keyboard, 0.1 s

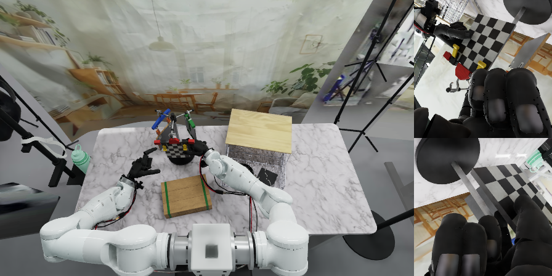R -151 1102 667, -97 23 -5, 4 -3 -100, 24, tips 3 -126 192, 18 -149 188, 11 -119 114, 15 -111 103, 21 -115 96. L -274 1045 558, 93 28 23, -19 -17 97, 90, tips -76 97 199, -65 212 195, -11 118 119, -7 115 105, 2 117 92. Camera 1290, -2 83 56, 100 3 0

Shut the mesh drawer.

R> d11 r3 s4 e1 l1 z7 thumb -1 1 0 index 0 -2 1 L> a14 r4 s1 k1 q1 j2
